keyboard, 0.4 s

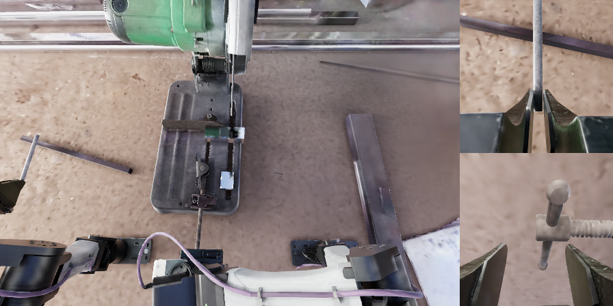R -54 668 -95, -25 97 1, 4 0 100, 59. L -561 577 122, 2 47 88, 100 4 -5, 10. Camera 738, -1 94 33, 100 1 0

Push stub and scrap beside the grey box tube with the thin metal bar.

R> d6 r25 w1 j4 L> d39 r11 w25 e7 x10
